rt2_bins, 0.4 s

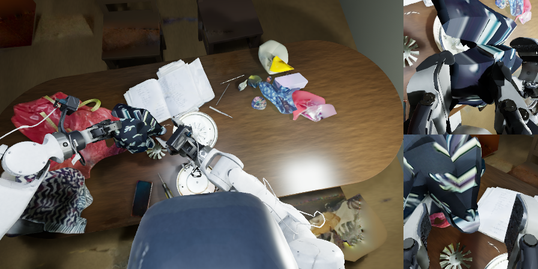R 420 82 330, 68 73 -7, 73 -68 1, 74. L 436 232 369, 47 -66 -59, -10 -70 70, 32. Camera 185 -14 1030, 28 -3 -96, -12 -99 0

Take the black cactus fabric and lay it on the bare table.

0 146 149 120 130 127 126 102 128 128 128 128 128 128 255
